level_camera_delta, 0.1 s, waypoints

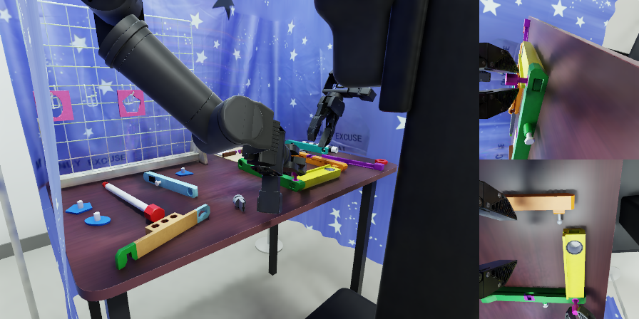R 252 189 883, -39 87 -29, -71 -49 -51, 57. L 144 225 685, 41 48 78, -90 10 42, 24. Camera 281, 0 27 96, 100 1 0

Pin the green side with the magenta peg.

R501500500500500500501 L494492488500500500499
